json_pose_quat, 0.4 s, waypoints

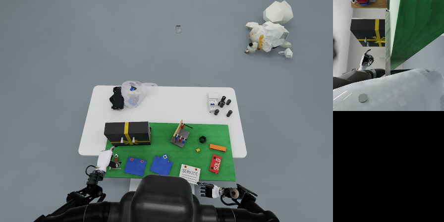R 185 -220 34, 57 82 0, 1 0 -100, 7, tips -55 119 183, -63 154 201, -63 120 151, -83 124 141, -103 129 132. L 315 281 163, 40 -65 -64, 92 27 29, 91, tips 33 88 185, 33 209 191, 43 126 146, 64 131 139, 85 135 132. Camera 34 -18 1286, 47 1 -88, 4 -100 1
{"right": {"position": [0.185, -0.220, 0.034], "rotation": [0.675, -0.675, 0.208, -0.212], "gripper": 0.007, "thumb": [-0.055, 0.119, 0.183], "index": [-0.063, 0.154, 0.201], "middle": [-0.063, 0.120, 0.151], "ring": [-0.083, 0.124, 0.141], "little": [-0.103, 0.129, 0.132]}, "left": {"position": [0.315, 0.281, 0.163], "rotation": [0.403, 0.588, 0.689, -0.131], "gripper": 0.091, "thumb": [0.033, 0.088, 0.185], "index": [0.033, 0.209, 0.191], "middle": [0.043, 0.126, 0.146], "ring": [0.064, 0.131, 0.139], "little": [0.085, 0.135, 0.132]}}

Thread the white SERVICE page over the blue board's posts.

{"right": {"position": [0.184, -0.219, 0.043], "rotation": [0.678, -0.673, 0.210, -0.208], "gripper": 0.000, "index": [-0.063, 0.155, 0.201]}}
